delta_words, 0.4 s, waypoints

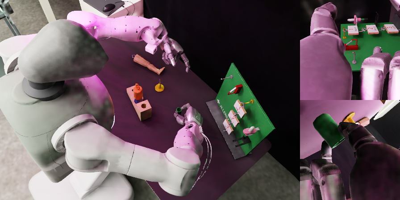R 150 1097 587, -43 71 56, -81 -3 -59, 23, tips -47 -80 198, -45 -113 197, -26 -78 97, -6 -81 91, 13 -87 80. L 131 892 699, 9 18 -98, 65 73 20, 84, tips -61 51 195, -65 152 194, -28 80 95, -8 83 91, 11 89 81. Camera 1156, 0 86 51, 100 0 0

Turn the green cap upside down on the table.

R down 9 tipnear 1 close 23i500500500 L right 0 open 2t500501500i500500500
